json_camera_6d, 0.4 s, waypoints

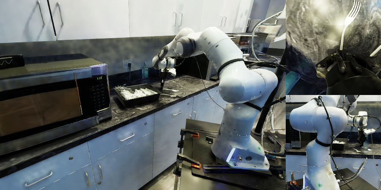R 173 -69 1361, -5 85 52, -15 51 -85, 18. Camera 511, 0 -91 -41
{"arm": {"position": [0.173, -0.069, 1.361], "rotation": [0.987, 0.122, -0.102, -0.151, 0.510, -0.847], "gripper": 0.018}}

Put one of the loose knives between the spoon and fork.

{"arm": {"position": [0.161, -0.126, 1.322], "rotation": [0.958, 0.168, -0.235, -0.287, 0.477, -0.831], "gripper": 0.031}}
